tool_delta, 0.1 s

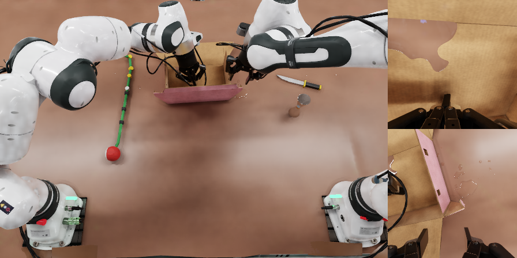R 152 851 534, -17 98 -5, 97 15 -20, 57. L -7 1002 602, 25 91 -34, 97 -21 14, 0. Camera 1020, -1 93 37, 100 1 0

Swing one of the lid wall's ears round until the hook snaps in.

R511486520481490537513 L505497527500500500499
